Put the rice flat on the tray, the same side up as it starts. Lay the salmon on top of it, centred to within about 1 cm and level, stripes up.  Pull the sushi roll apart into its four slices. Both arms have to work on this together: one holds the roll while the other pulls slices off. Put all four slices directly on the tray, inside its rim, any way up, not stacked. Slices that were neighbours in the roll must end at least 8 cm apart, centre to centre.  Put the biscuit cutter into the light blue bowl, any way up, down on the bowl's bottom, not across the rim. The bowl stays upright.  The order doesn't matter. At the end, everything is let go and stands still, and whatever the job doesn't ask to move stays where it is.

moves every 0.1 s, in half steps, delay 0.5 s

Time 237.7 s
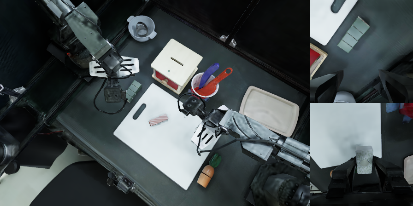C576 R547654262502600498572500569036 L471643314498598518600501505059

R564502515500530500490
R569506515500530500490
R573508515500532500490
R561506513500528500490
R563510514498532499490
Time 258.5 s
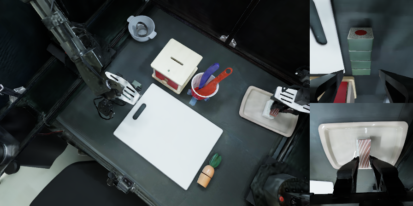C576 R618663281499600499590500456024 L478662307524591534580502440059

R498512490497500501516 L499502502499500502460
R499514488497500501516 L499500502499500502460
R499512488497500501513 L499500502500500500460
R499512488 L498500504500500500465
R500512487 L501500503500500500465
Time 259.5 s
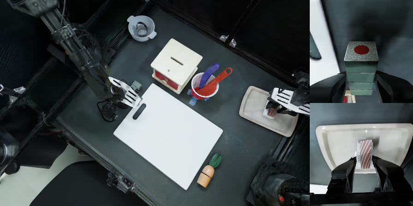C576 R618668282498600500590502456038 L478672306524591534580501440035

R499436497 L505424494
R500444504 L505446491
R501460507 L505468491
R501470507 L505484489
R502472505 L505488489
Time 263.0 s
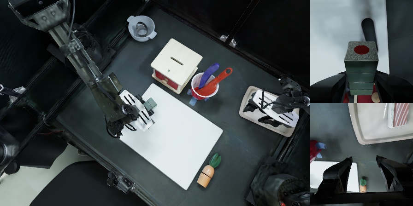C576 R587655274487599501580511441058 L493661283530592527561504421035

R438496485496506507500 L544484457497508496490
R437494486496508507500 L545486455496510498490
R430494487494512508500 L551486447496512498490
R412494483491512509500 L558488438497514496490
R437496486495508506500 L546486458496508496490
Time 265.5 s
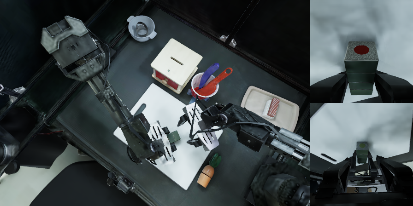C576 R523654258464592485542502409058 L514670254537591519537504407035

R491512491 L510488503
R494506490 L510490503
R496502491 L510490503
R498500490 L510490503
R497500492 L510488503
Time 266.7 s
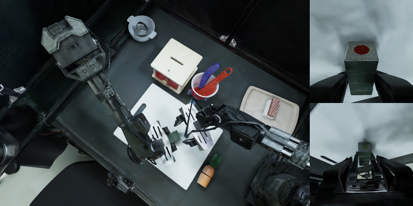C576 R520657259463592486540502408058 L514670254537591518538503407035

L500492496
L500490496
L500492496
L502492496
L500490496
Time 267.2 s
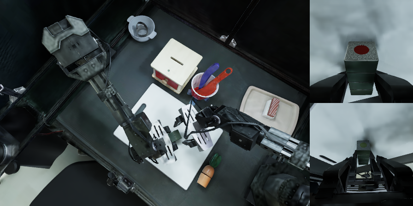C576 R520657258463592485541501409058 L515670255537591519539503408035

L502492496
L500492496
L502492496
L500492496
L500492496
L500492496
L500492496
L500492496
R499512502 L500492496
R499530502 L500490496
R499548502 L500492496
R497562501 L500492496
R497556501 L500492496
R500548500 L500490496
R504530497 L500492496
R504518497 L500492496
R503510499498498499460 L500492496
R504510497498498499460 L500492496
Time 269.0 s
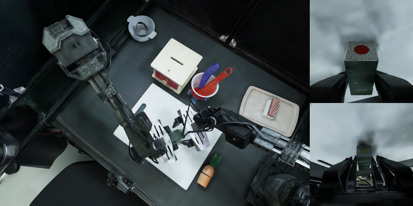C576 R519664258463592486540502408058 L515670255537591519539503408035

R503508499498498499460 L500492496
R503508499498500499465 L500492496
R503508499498500499465 L500492496
R504508500499500497465 L500492496
R518506509 L500492496
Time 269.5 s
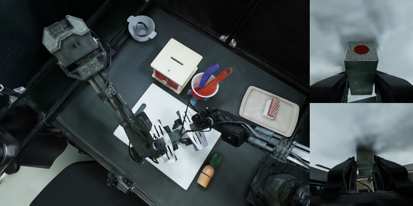C576 R519668258462592485540502408042 L515670255537591519539503408035

R529506513 L500492496
R541484516 L500492496
R550460521 L499492493
R567438505499498497490 L493494492
R577426490 L490498493
R582448479500496500490 L492498494
R585476473 L494498495
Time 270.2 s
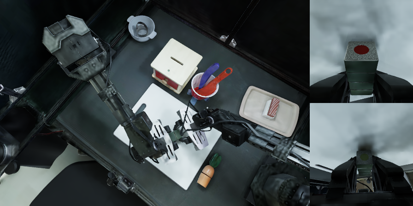C576 R520668259462591485540502408037 L516670256537591519539503408035

R585494473 L494498495
R586498481498504499490 L494498495
R587500488498508499490 L494498495
R585500491498508499490 L494498495
R585502496498512499490 L494498495
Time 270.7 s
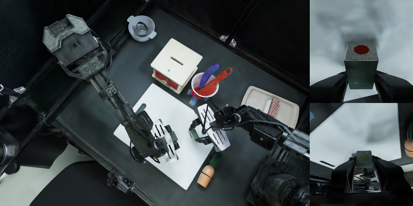C576 R535657257464592484542500409037 L516670256537591518540503408035

R587502501498516499490 L496498496
R588502504498520499490
R589504507496522498490
R589504507496524498490
R589504507496524498490
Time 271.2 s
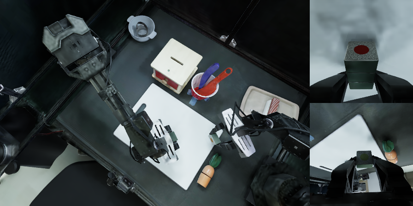C576 R553655253463592485539501408037 L516670255537591518539503408035

R587504506496528498490
R587504506496530498490
R580504505498528499490
R582506506496530500490
R582506506496534500490
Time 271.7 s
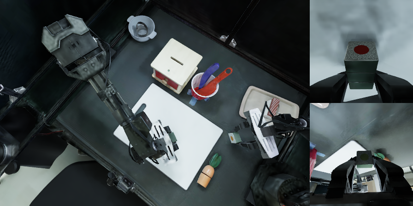C576 R571655255462592491524500403037 L516669255537591518539502408035

R569504506496528500490
R568504507497528501490
R572504512497532501490
R563506512497528501490
R564504519497528501490
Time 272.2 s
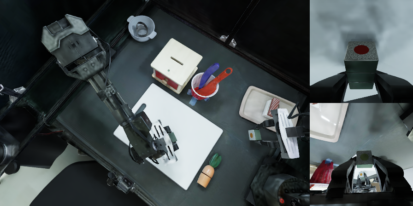C576 R588655257461592499502500400037 L516669255537591518539502408035

R568504530497528501490
R570500535497528501490
R568502539499524502490
R557504538499518502490
R551506537499514502490
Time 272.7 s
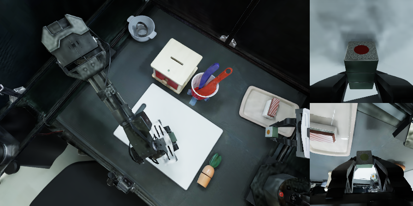C576 R602655260462592508479500402037 L516669255537591518539502408035

R543506531500512500490
R536504527500510500490
R528502521500508500490
R521508515
R518514513
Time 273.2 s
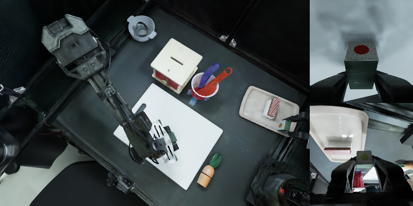C576 R614655266463592514463499407037 L516669255537591518539502408035

R518514513
R516516513499504502490
R518514513
R517514511
R515510510
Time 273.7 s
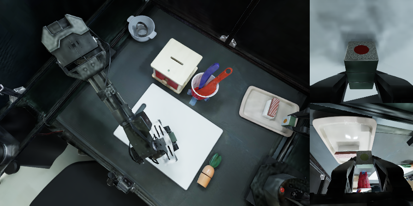C576 R619656270464592516458499409037 L516669255537591518539502408035

R512506508
R511504505
R511502505
R509502505
R510502507
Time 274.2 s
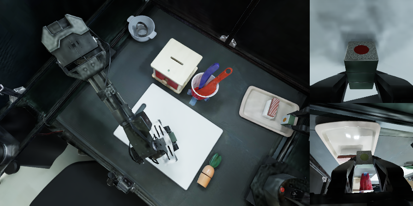C576 R621659272464592516457498410037 L516669255537591518539502408035

R509502505
R504502504
R504502504
R504502504
R504502504
R505502503
R504500504
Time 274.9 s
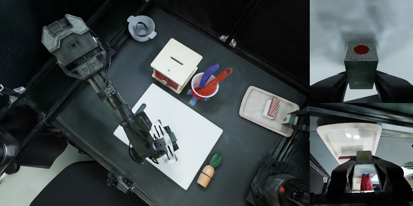C576 R622659272464592516457498410037 L516669255537591518539502408035

R504502504
R505502503
R504500504
R505500503
R504500504
R504500504
R504502502
R504502504
R504502504
R504502504
R505500503
R506526505503502499490 L500500500500500500517
R505552507 L502502501500500500517
R503564504503502499490 L500502500500500500515
R500564500
R496542494 L488502496
R495522493 L478502491
R496512491497500501514 L469504486
R495512488497500501511 L465504485
R493488487497500501509 L477500488
R488460487 L488500496
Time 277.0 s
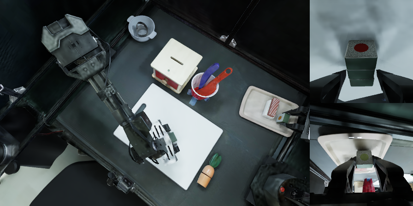C576 R623668275465592519456502410037 L516669255537591518539502408051

R468444488498492499500
R447442489498482499500
R437448491498478499500
R431462490498476499500
R425474489501474498500
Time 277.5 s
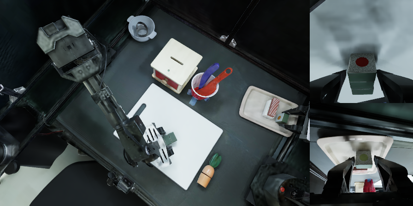C576 R623668274465592519455502411047 L510670252537591518538502408051

R419480488501472498500
R444490487498480499500
R444496483497480501512 L500498500500500500460
R434496480497478501512 L500500500500500500460
R417494478497472501508 L500500500500500500462
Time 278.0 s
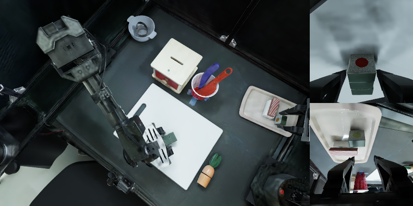C576 R612657272463592514466501406047 L510670252537591518539502408051

R441498484497480501500 L500500500500500500465
R442500482496480498500 L500500500500500500465
R437500484496478498500 L500500500500500500465
R418498481498472499500
R445496490500480500500
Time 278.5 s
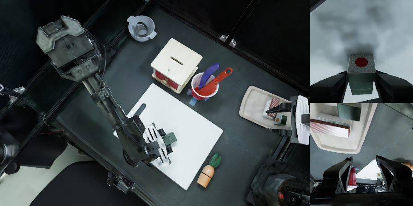C576 R600655271462592509481502402057 L510670253537591518539502408036

R445496494500482500500
R436498494500482500500
R418500490500476500500
R443500494500482500500
R443498494500484500500
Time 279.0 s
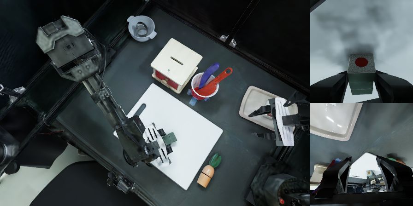C576 R583654266461592500501500400058 L510670253537591518539502408036

R436498494500486500500
R417498487500480500500
R441498493500486500500
R443500494500488500500
R436498494501488498500
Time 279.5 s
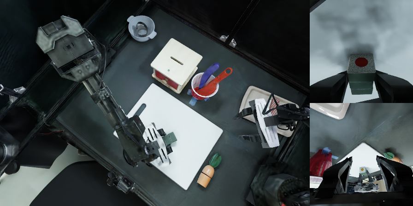C576 R570653264461592495514500401058 L510670253537591518539502408036

R417498487501482498500
R440498490500486500500
R442500491500490500500
R436500494500492500500
R416498489500488500500
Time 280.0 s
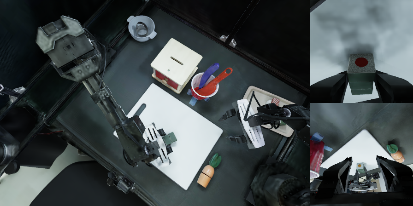C576 R557653262462592491524500403058 L510670253537591518539502408036

R440498490500490500500
R441498493502492501500
R434498493502494501500
R416496489502492501500
R441496488500492500500
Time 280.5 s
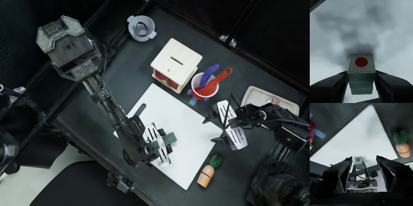C576 R543652260463592487532500405058 L510670253537591518539502408036

R446500491502494501500
R450504497
R445504494502496501500
R451502491
R461500494502496501500
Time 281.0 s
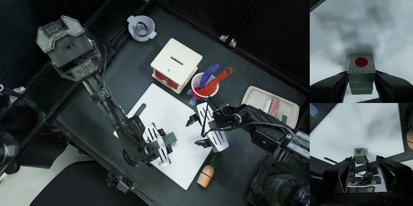C576 R529652257463592485537500407058 L510670253537591518539502408036

R473500495
R480506499
R485510499
R487512498
R486510497
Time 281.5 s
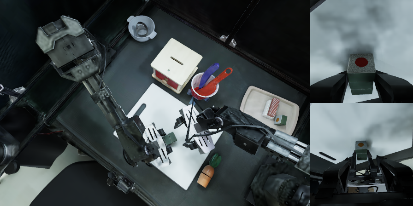C576 R519653256463592485539500408058 L510670253537591518539502408036

R486512497
R486512497
R488506496
R490500497
R494496499
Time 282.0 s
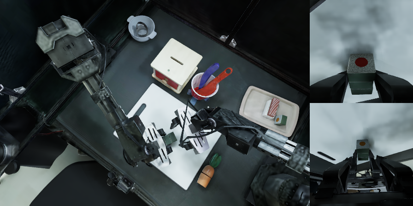C576 R516655256464592485540501408058 L510670253537591518539502408036

R495496497
R494496499
R494496499
R494496499
R495496497
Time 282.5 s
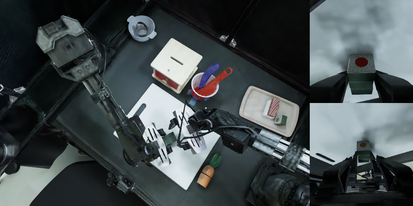C576 R515658256464592485540501408058 L510670253537591518539502408036

R494496499
R495496497
R496496498
R496496498
R496496498
R496496498
R495496497
R496496498
R496512498
R496528498500498500500
R496546496
R499558493500496500500
R503552490
R505542491
R505526489
R505516489
R505508489498498499460
R505506489498498499460
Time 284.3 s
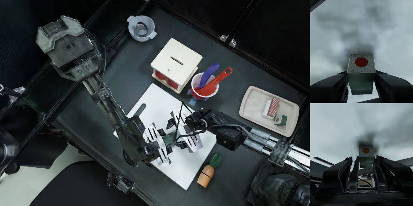C576 R513664257463592485541502409058 L510670253537591518539502408036

R505504489498498499460
R505502498500500500465
R505502498500500500465
R505502498500500500465
R519502503
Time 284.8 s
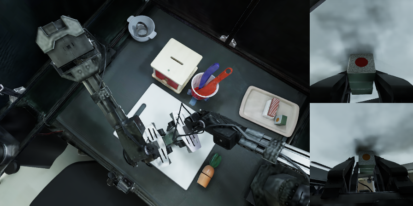C576 R513669256462592485541502409047 L510670253537591518539502408036

R532500512
R542476514
R553454520
R570428526501506498490 L490504497
R579412526501510498490 L490506497
R585432523501516498490 L496504503
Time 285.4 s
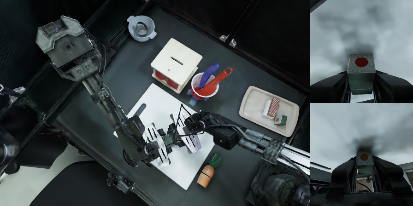C576 R514669255462591484542501409036 L510670253537591518539502408036

R586454521501518498490 L502504505
R582470519498518499490 L502504505
R584476520498520499490 L502504505
R587478519498522499490 L503504504
R584480520500522500490 L502504505
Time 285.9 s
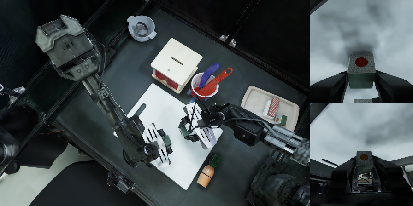C576 R525658260462591485538501408036 L510669252538591517539502408036

R583484517498522499490 L502504505
R586488516499522497490 L502504505
R585490518499524497490 L502504505
R585494518498526499490 L503504504
R585500518498526499490 L501504503
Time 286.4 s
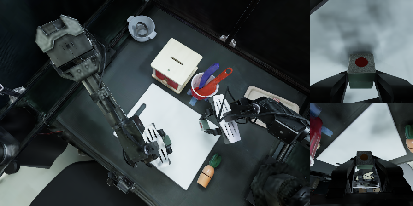C576 R542651266461592491524501403036 L510669252538591517539502408036

R583502517498526499490 L501504503
R583510517498528499490 L503504504
R583514517498530499490 L501504503
R581516516498530499490 L501504503
R581520516498530499490 L501502503
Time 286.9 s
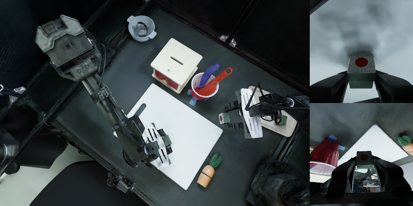C576 R559648272460592498506501400036 L510669252537591517539502408036

R581520516497530501490 L501504503
R577520516497528501490
R572524514497526501490
R561526508496522500490
R549526505496518500490
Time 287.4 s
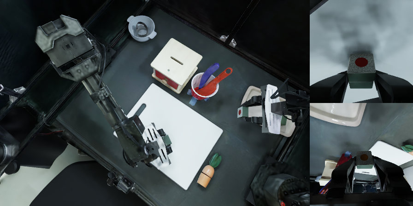C576 R576650278461592507484500401036 L510669252537591518539502408036

R539522502496516500490
R534520499496512500490
R521516495496508500490
R514518494497506501490
R510522494
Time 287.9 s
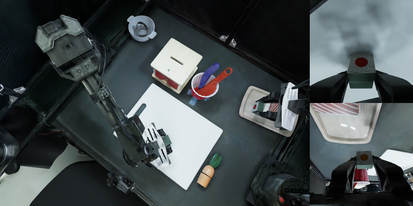C576 R591653283463592514465501406036 L510669252537591518539502408036

R513524493496504500490
R513524493496506500490
R511524492496506500490
R510524494
R508518493
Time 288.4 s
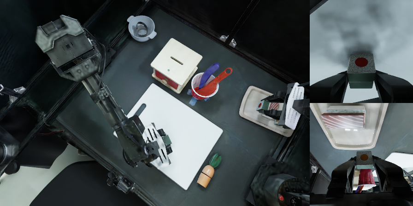C576 R596655285464592517459501409036 L510670252537591518539502408036

R505514489
R503510490
R501510489
R503508490
R503508490
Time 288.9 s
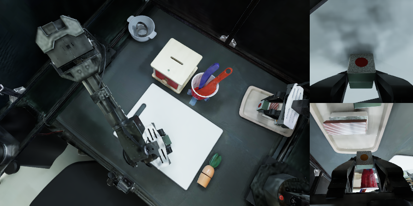C576 R598658286465592518457501410036 L510670252537591518539502408036

R501510489
R501510489
R502510487
R501510489
R503508490
R503508490
R501508489
R503508490
R503508490
R503508490
R503508490
R503508490
R501508489
R501508489
R503508490
R503508490
R502506492
R501506494
R501506494
R501506494
R502506492
R501506494
R501504494
R501504494
R501504494
R500504496
R500504496
R500504496
R500504496
R500504496
R500504496
R500504496
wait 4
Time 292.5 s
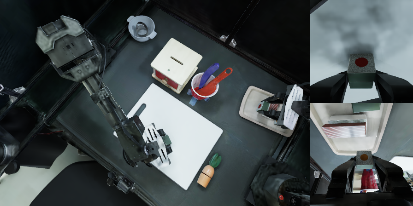C576 R599659285465592517456500410036 L510670252537591518539502408036

R498516499 L500498500500500500517
R498532499502500501490 L499498497500500500517
R499546502 L500500500500500500515
R498552504
R496546503502502501490 L489500495
R496538503 L478502491
R496520503 L472502488
R499510502 L465502485
R499508497500500500514 L473500491
R500510496498498499511 L482500495
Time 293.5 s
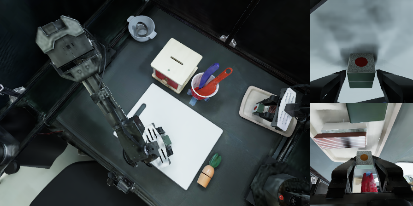C576 R598666285464592517456500410036 L510670252537591518539502408051

R502508496499500497510 L491498500
L493498501
L493498501
L496496500
R496474500 L496496498
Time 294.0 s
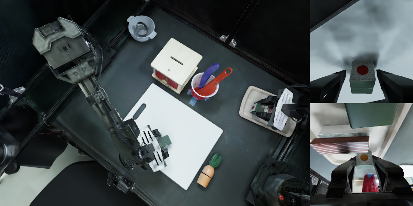C576 R598670286464591519455501411041 L506670250537591518539502408051

R494452499502498501500 L496496498
R475434496502490501500 L496496500
R458430494504482500500 L496496498
R451436495504480500500 L496496500
R439450492505476498500 L496496500500502500460
